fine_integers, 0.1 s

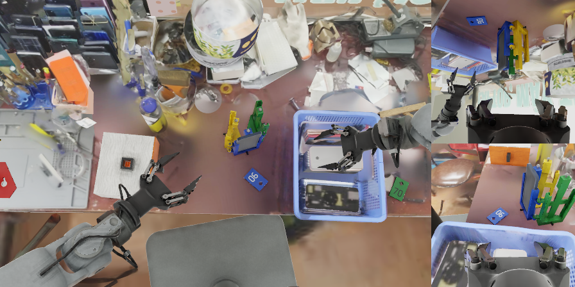R 375 -306 134, 7 66 -75, 100 -9 0, 78. L 372 41 280, 51 -77 -38, 83 55 0, 76. Camera 177 11 1228, 24 -4 -97, -18 -98 0
37512,-30599,13378,-18931,-17238,-7247,7799,37189,4104,27990,9483,17756,-6445,7624

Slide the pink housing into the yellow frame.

35247,-31960,13516,-19228,-17053,-7193,7782,37322,4323,27864,9443,17787,-6361,7636
